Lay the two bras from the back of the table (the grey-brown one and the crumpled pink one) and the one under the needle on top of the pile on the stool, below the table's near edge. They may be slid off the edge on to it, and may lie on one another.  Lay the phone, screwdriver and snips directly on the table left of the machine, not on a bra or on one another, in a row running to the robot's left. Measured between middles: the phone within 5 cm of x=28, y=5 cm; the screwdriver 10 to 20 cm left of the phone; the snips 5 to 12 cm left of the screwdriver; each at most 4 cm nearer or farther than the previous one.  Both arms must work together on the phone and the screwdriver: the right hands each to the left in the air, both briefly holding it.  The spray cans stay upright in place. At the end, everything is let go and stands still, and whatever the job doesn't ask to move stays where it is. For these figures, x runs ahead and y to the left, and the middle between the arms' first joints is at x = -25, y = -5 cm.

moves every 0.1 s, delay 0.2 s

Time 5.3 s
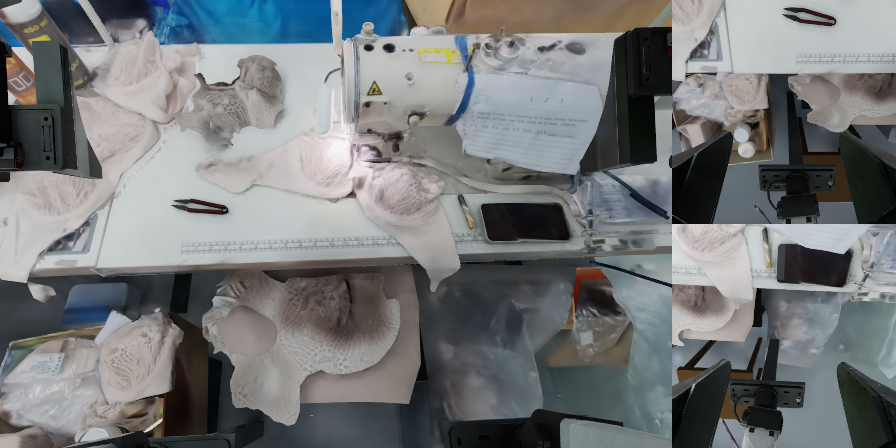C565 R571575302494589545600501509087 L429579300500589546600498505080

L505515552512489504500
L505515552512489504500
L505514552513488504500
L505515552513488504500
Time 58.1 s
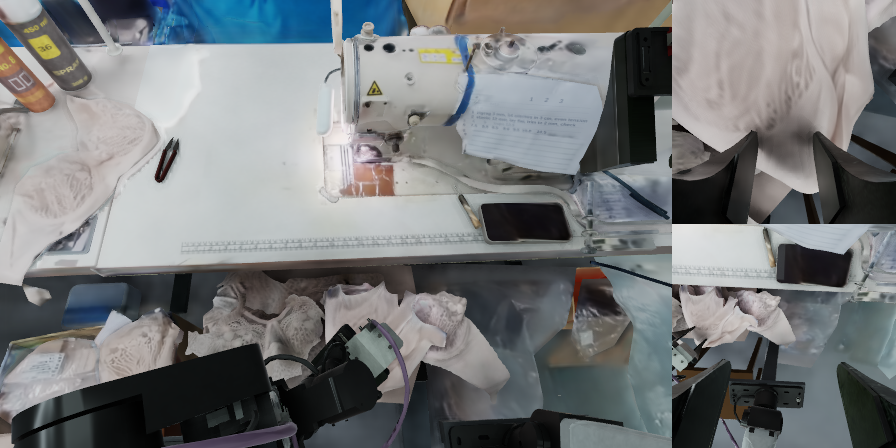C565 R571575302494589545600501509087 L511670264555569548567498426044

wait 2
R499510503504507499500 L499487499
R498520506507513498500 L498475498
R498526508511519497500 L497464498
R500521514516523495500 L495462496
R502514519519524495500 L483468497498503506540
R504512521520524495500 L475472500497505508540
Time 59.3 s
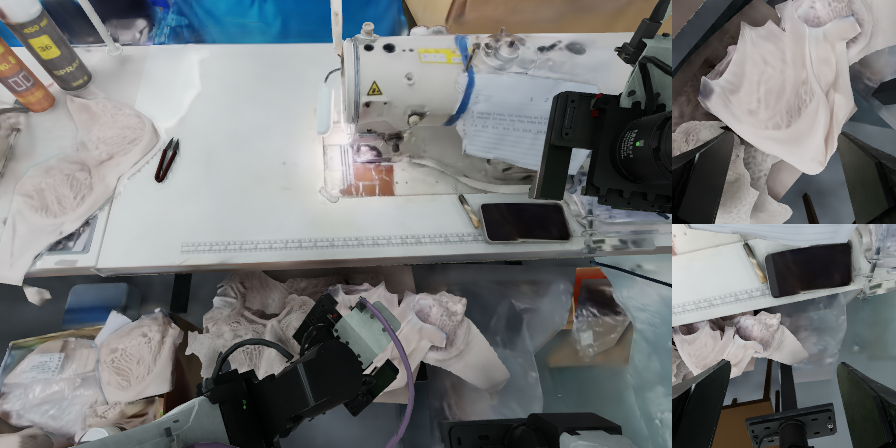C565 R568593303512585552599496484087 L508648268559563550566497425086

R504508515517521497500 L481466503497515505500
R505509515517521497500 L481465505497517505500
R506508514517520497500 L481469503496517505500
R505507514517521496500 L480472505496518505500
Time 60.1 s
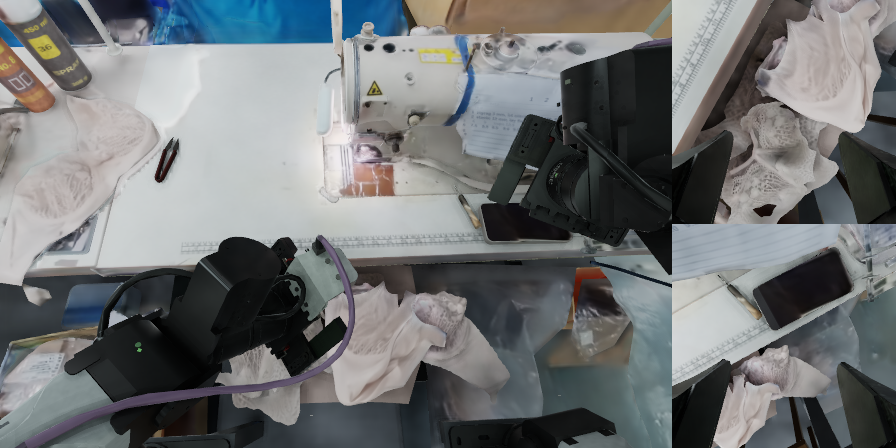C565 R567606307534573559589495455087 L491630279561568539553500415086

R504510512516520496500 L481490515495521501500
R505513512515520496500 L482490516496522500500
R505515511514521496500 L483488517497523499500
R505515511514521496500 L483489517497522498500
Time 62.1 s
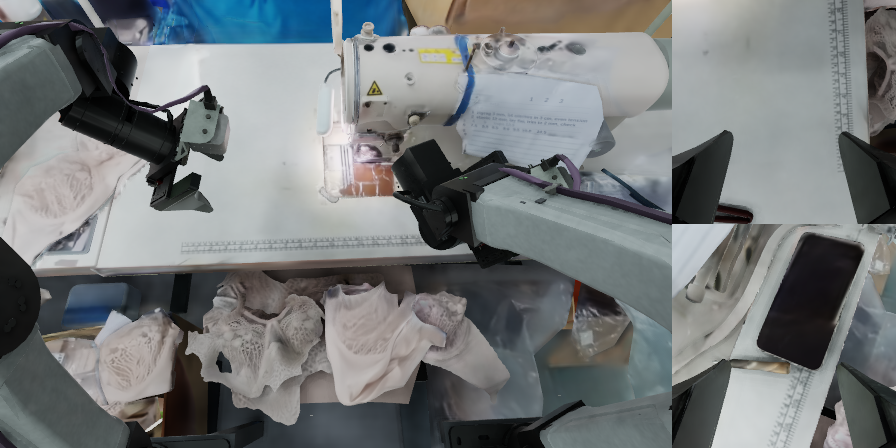C565 R565631316577547543539519410087 L455622323567574501495506400086

R507501497503508492500 L507496486490501496500
R507500498503508492500 L507496486491500496500
R507498497502506492500 L506497486491500496500
R507496496501503492500 L505497487493500497500
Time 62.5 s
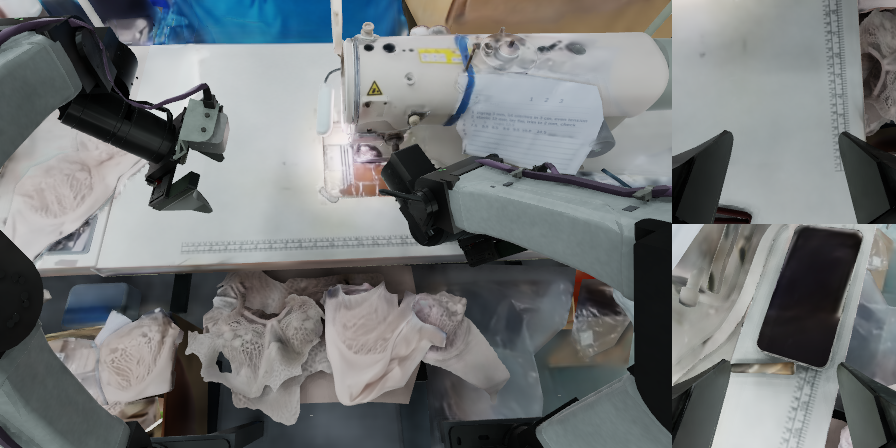C565 R565634317580545539533522408087 L455621322567574499494504400086

R507493495500501492500 L504498491495500498500
R506492496499500492500 L502499494
R506493495498500491500 L501500497
R506493495498500491500
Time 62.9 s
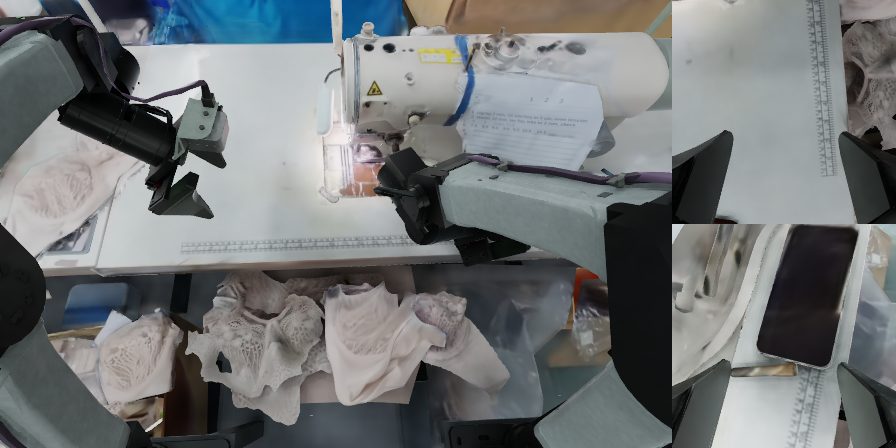C565 R565636318582544536528525407087 L456621319570571494494498400086

R506494496498500493500
R505495497498500495500
R503497498499500497500
R502499499
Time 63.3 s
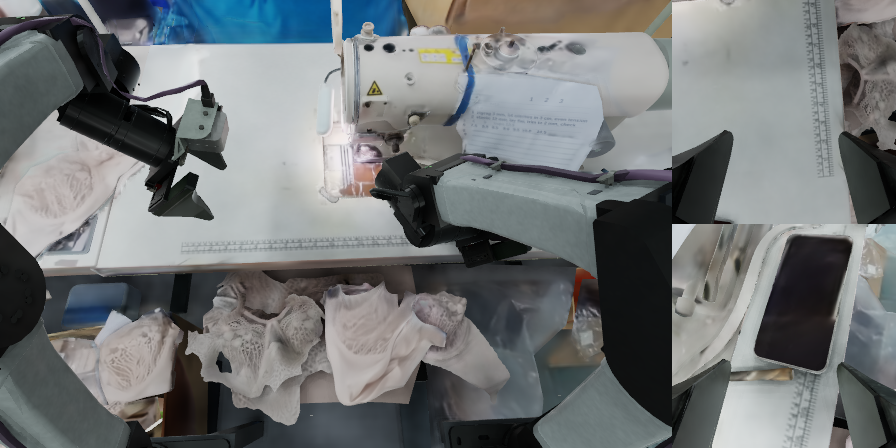C565 R566635317584540536529523407087 L456620319570571494494497400086

hold
hold
hold
R505506498499502501500
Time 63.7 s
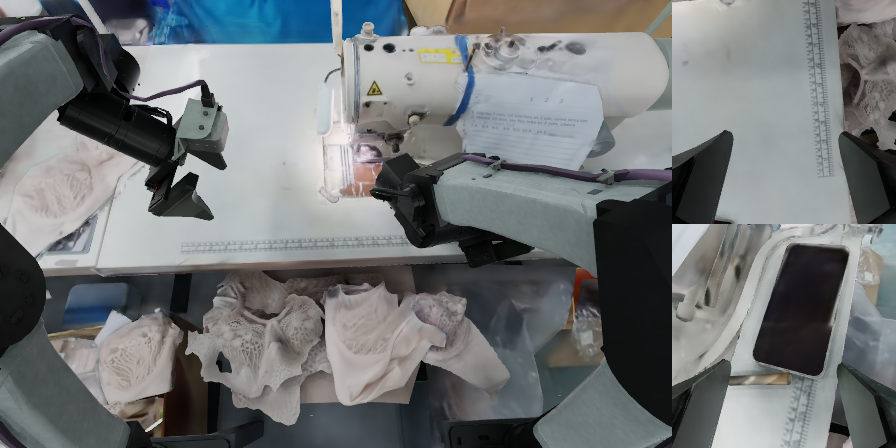C565 R567633317585538536529522407087 L456620319570571494494497400086

R510509495499504502500
R512514495499505502500
R514518495499505503500
R512523495499503503500
R510524496500502503500
R505519499501501503500
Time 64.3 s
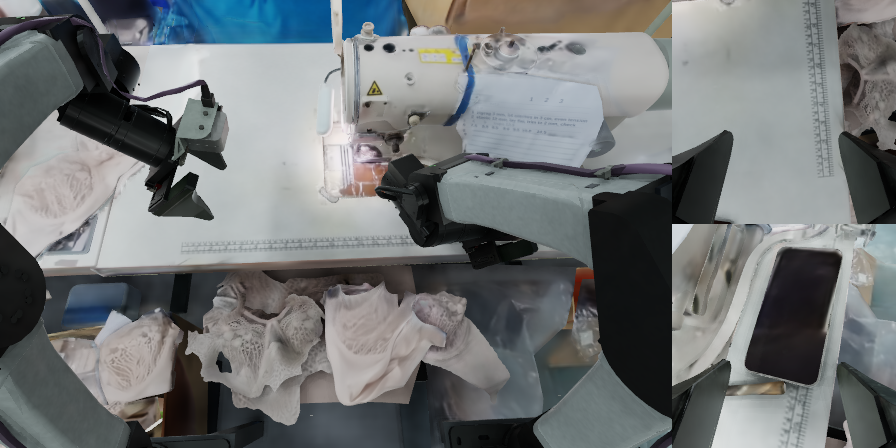C565 R569635316587538533527521406087 L456620319570571494494497400086

R502514501501500503500
R501509506
R503507509
R503507508
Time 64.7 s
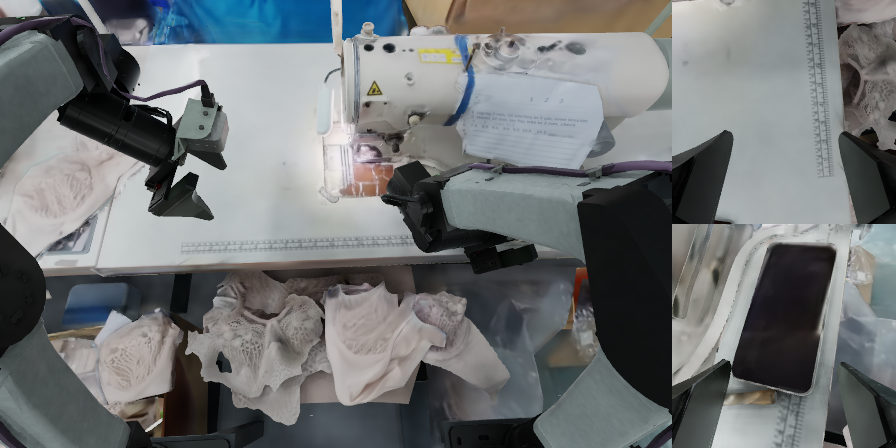C565 R572639315587538532525522406087 L456620319570571494494497400086

R502506507
R500506506497500502500
R499507506494500501500
R500508505491500500500
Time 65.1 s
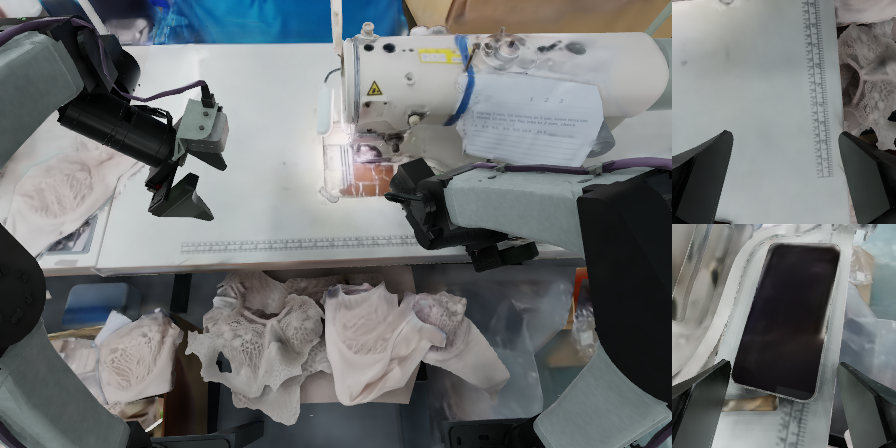C565 R573640316587538531525521405087 L456621318570571493494497400086

R502508501488500500500
R503508497486500499500
R503509497486500499500
R502508496488500500500
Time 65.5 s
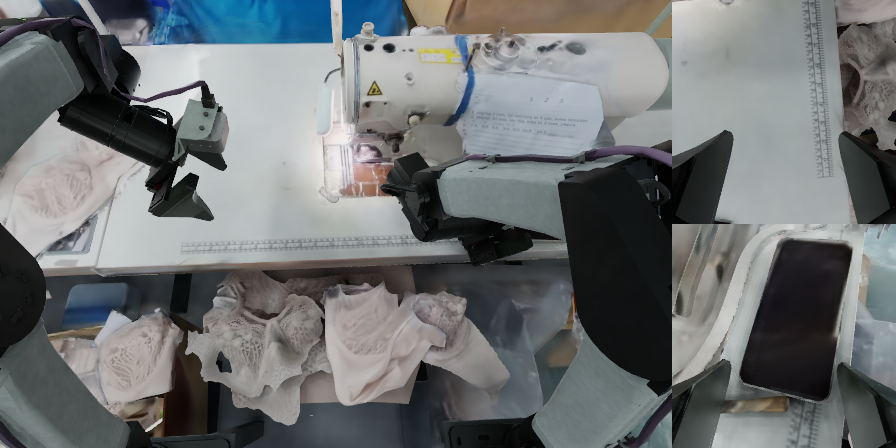C565 R572641319588538530526516405087 L456621319570571494494497400086

R502507495491501501500
R503505489493501502500
R503505483493501502500
R503506478493501502500
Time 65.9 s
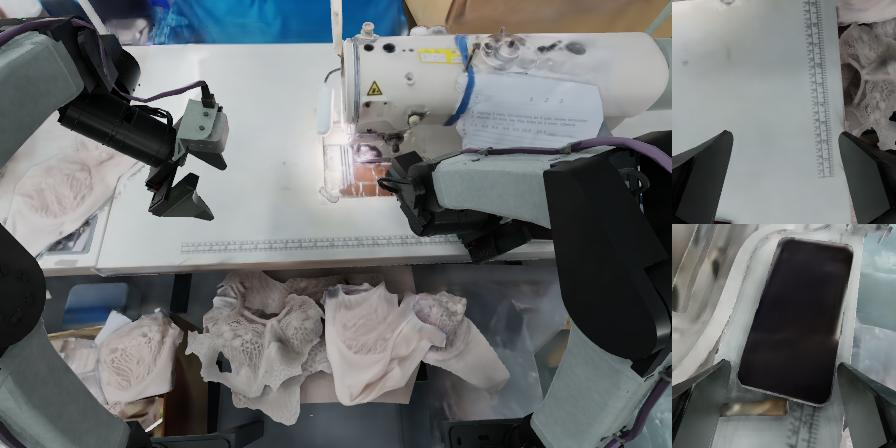C565 R573642319589537527526508404087 L456621319570571494494497400086

R503507473493501502500
R503505472494501503500
R502505471494502503500
R501504474495502504500
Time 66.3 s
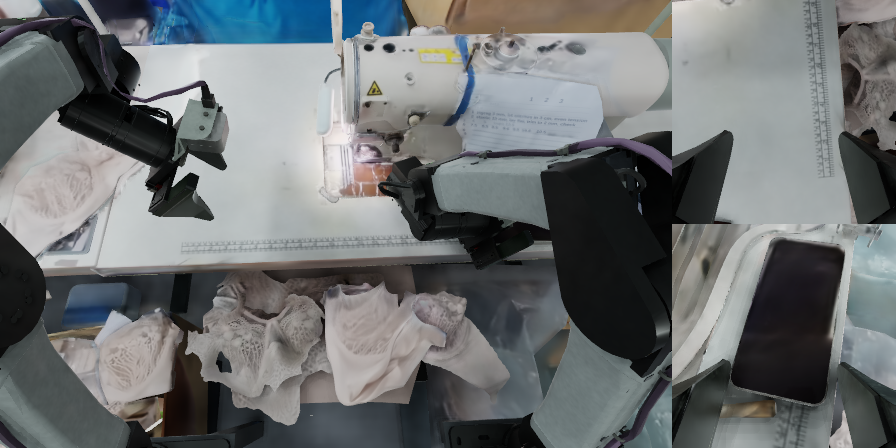C565 R573643317589536527527505404087 L456621319570571494494497400086

R500502480496502504500
R501501482495502504500
R503501486495502504500
R506501488495501504500
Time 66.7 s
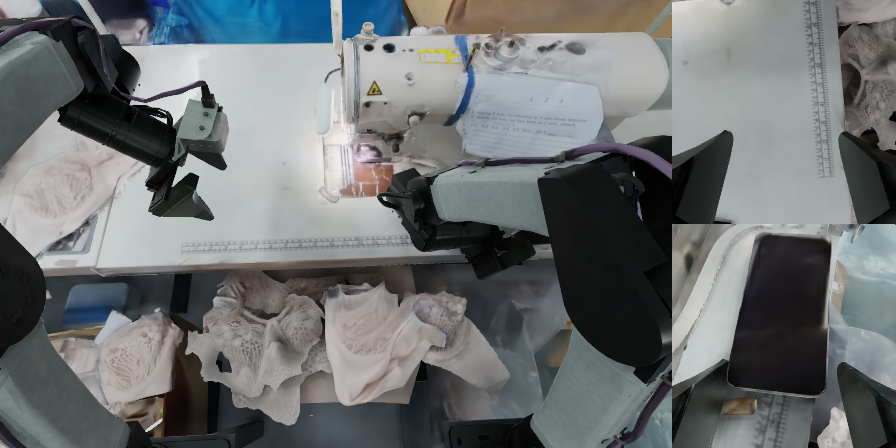C565 R574644313589536526526504404087 L456621319570571494494497400086

R507501490495501504500
R508501493495501504500
R507502495496501504500
R505501495498501505500
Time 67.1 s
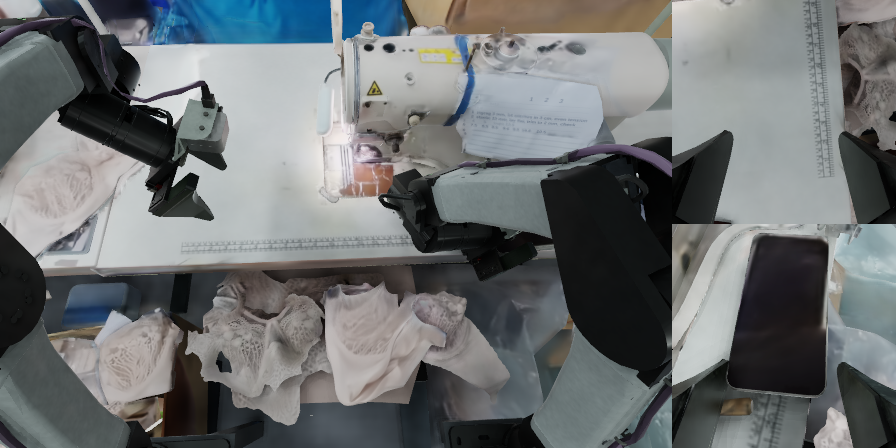C565 R574643313589537526527503404087 L456621319570571494494497400086

R502502495498501505500
R501502495499501505500
R501502495499501505500
R501502495499501505500
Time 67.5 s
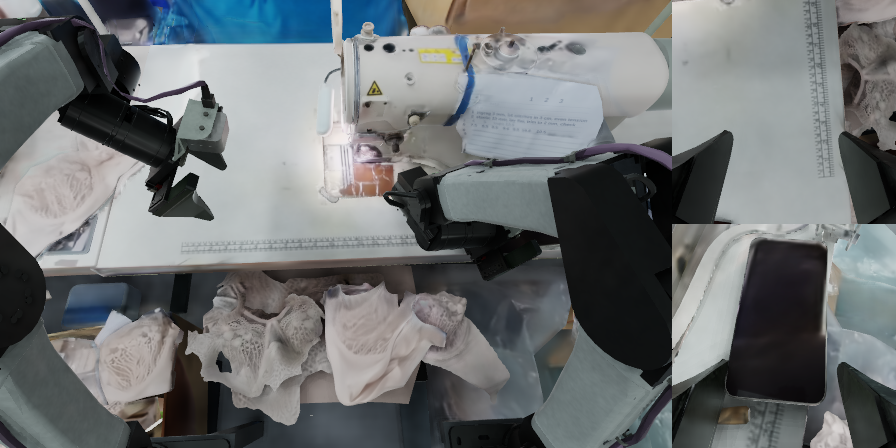C565 R576643313590537525526501404087 L456621319570571494494497400086

R501502495499501504500
R501501496499501503500
R500501497
R500501498
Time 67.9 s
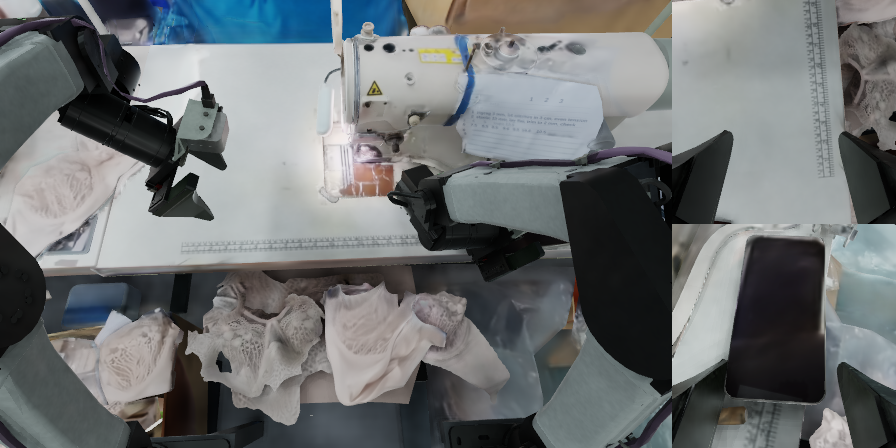C565 R576644312589539524526502403087 L456621319570571494494497400086

R500501498
R500501498
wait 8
R500501499499500500460
R500501499499500500460
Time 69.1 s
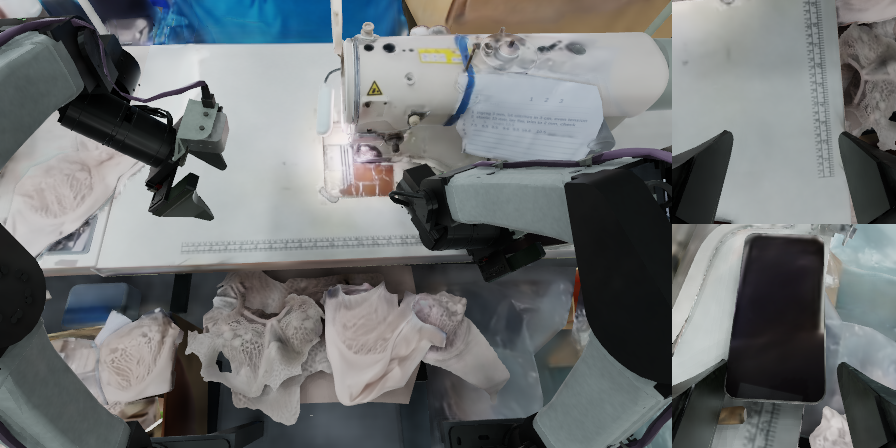C565 R576644312588540524525502403087 L456621319570571494494497400086

R500501498498500500460
R500501499499500500460
R500501499499500500460
hold
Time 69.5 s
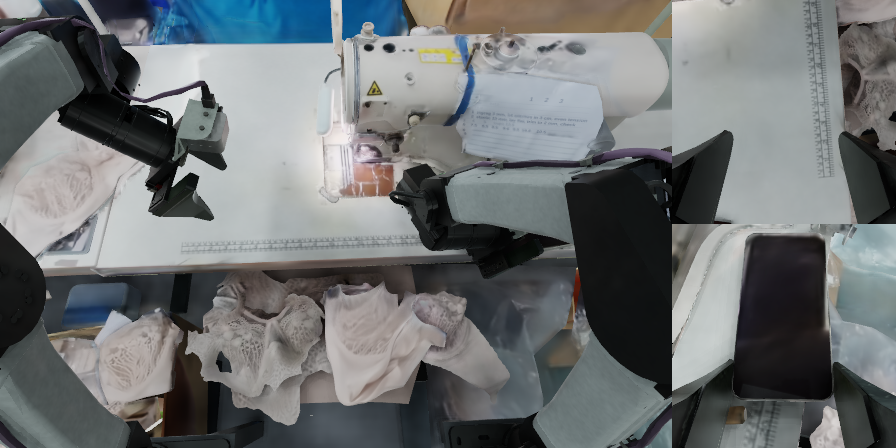C565 R576644312588541524525503403077 L456621319570571494494497400086

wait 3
R500495498
R499489497
R498483496
R497478496
R496472499
R495467500503499498490
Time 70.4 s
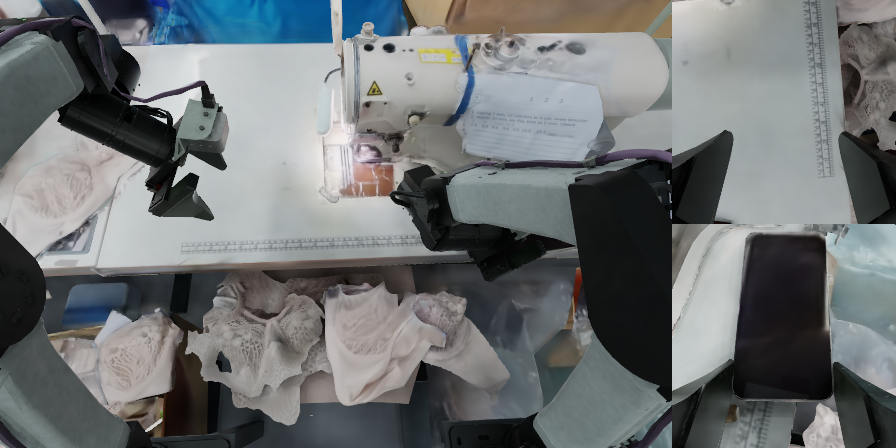C565 R576643310588542522524499403077 L456621319570571494494497400086

R495460495503497498490
R496454489503495498490
R498447485502490499490
R501445480499485498490
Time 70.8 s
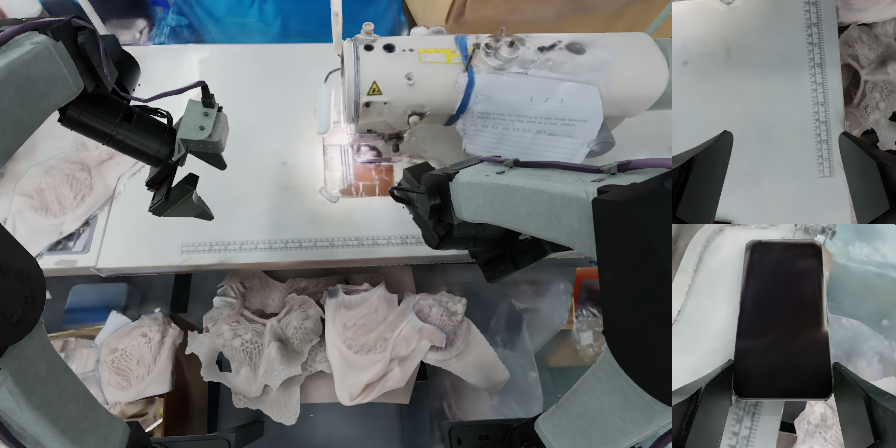C565 R574638307586545522525498403076 L456621319570571494494497400086

R504453481497484496490
R497456484497481497490
R488459488499478498490
R487465493501482498490
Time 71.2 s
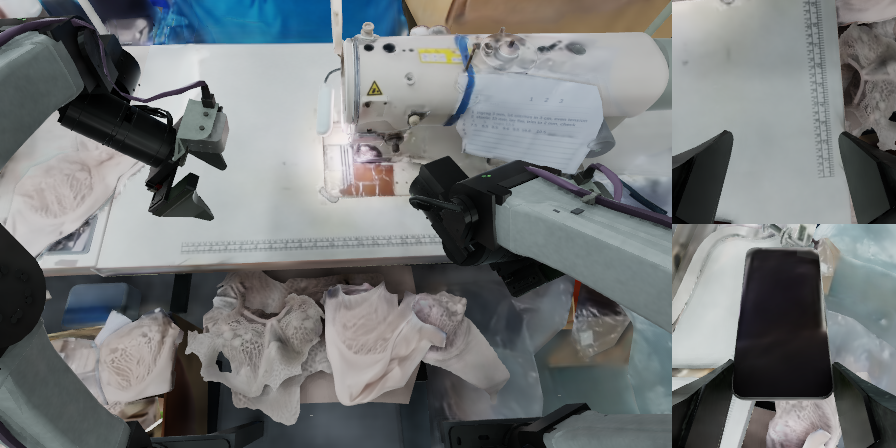C565 R573626299581551530536498407076 L456621319570571494494497400086

R482468493503482499490
R476472492503482499490
R475474493504484499490
R471475493506484500490
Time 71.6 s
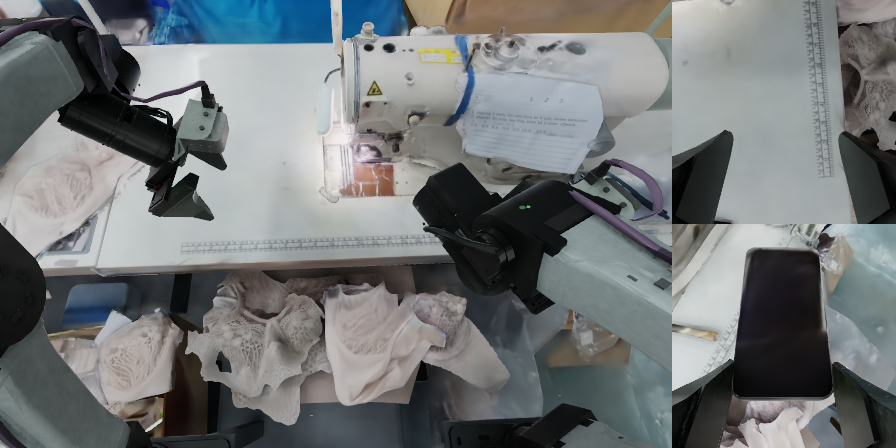C565 R567619293572556542553495416076 L456621319570571494494497400086

R469476494507485501490
R466476497509486503490
R462475500512486506490
R458473502513485508490
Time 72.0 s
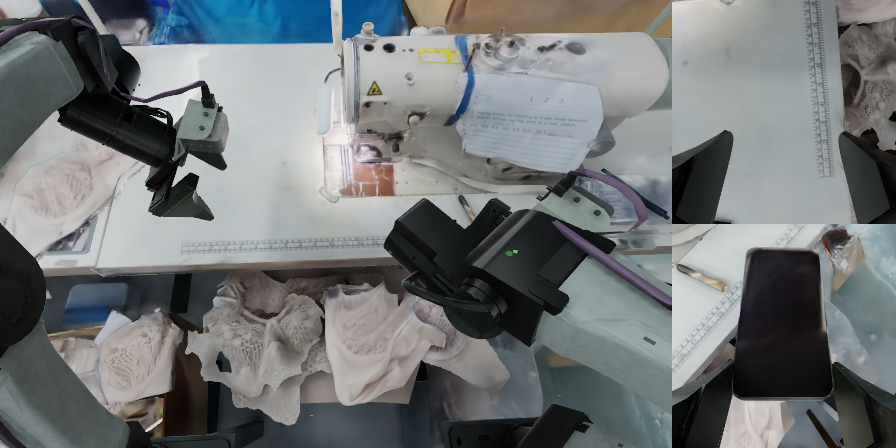C565 R558617287562559552570489429076 L456621319570571494494497400086

R463474506514487508490
R462473509514486509490
R460473511514483510490
R457472514515479511490
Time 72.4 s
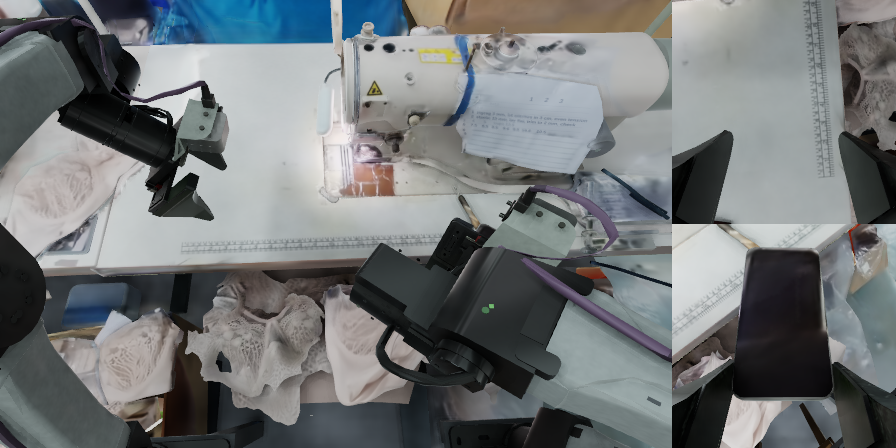C565 R547616282550561561581491443076 L456621319570571494494497400086

R455472518516476512490
R458474523516476512490
R461478524515475511490
R461481525515474510490
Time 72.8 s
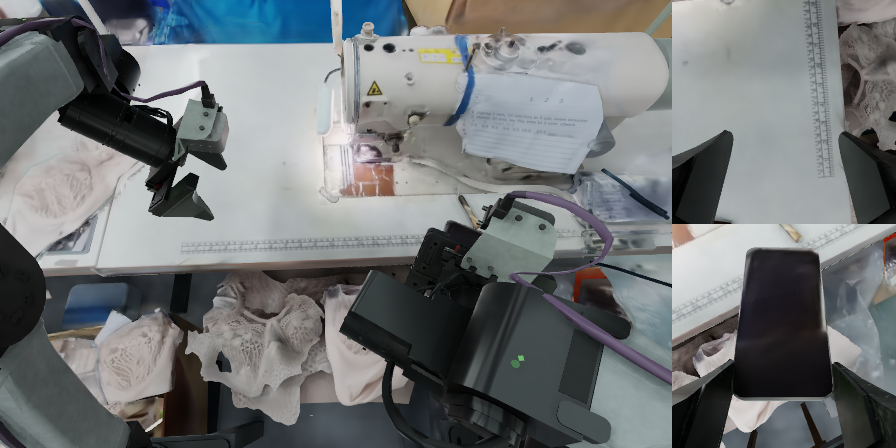C565 R539613281533562571592497461076 L456621319570571494494497400086

R459480527516474511490
R456479530517474512490
R456477532517474514490
R454475533518474515490
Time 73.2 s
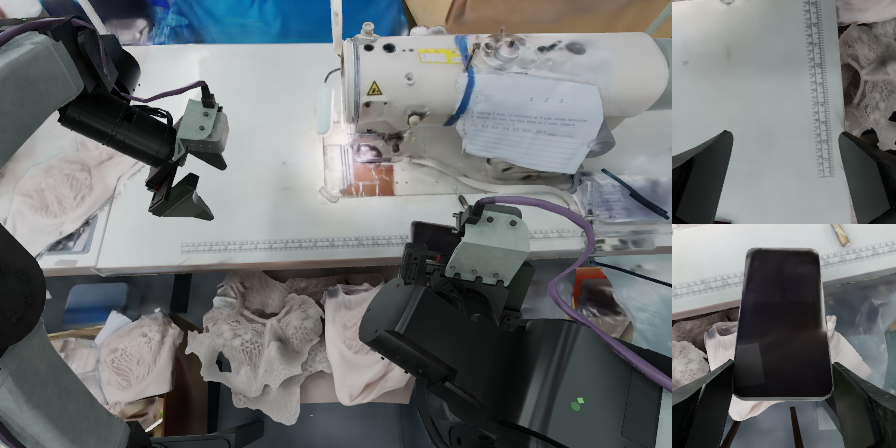C565 R534616282511563577599498487076 L456621319570571494494497400086

R452473533518474516490
R450470535519473517490
R450468536519473519490
R450464538520473520490
